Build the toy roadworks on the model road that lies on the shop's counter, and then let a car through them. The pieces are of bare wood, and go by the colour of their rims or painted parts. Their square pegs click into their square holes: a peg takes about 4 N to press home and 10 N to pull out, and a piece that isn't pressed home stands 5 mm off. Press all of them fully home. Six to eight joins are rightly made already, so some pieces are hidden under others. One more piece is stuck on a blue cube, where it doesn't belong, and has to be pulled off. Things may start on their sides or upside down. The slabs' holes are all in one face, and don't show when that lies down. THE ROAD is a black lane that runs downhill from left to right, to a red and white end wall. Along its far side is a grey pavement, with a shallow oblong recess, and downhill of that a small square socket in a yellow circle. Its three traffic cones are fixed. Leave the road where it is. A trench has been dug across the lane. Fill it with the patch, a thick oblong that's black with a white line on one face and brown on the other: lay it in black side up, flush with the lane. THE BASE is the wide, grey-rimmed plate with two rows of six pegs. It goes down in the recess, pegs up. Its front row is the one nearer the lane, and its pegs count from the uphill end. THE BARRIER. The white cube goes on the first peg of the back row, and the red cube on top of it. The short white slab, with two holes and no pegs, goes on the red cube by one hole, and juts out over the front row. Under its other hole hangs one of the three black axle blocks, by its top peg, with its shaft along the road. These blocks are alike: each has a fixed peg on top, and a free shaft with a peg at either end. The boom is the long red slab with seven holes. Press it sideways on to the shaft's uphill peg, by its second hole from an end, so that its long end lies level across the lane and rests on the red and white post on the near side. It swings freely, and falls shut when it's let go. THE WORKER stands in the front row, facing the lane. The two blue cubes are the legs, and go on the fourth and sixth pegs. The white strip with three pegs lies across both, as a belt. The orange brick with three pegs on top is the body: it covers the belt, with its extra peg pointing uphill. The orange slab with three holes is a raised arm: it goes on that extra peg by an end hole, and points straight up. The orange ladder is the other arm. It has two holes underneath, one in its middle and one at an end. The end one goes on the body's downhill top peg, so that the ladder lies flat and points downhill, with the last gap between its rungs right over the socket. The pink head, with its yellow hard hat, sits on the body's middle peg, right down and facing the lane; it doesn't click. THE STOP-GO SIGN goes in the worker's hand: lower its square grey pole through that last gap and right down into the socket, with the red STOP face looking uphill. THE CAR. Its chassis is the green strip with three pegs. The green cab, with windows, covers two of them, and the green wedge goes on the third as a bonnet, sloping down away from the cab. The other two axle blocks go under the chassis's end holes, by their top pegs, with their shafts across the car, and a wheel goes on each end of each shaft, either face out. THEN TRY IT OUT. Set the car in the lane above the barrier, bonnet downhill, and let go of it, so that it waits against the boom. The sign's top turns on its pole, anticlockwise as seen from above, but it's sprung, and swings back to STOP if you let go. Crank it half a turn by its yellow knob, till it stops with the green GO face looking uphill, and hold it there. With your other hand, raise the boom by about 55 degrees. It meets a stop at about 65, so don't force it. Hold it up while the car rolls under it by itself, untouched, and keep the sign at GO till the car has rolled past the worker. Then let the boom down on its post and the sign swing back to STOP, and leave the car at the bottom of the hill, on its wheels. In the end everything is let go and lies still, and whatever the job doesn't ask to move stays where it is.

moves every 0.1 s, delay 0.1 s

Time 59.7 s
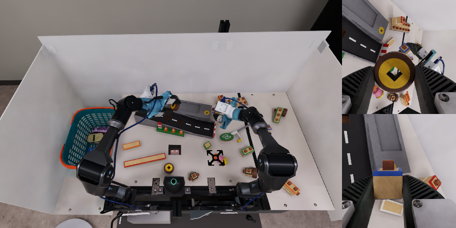C557 R557719396460571558541456580031 L502684379570558541557420516051

R541522494491504496490
R530520494492502496490
R530519492492502497490
R533520489491503497490
R541522487490504497490
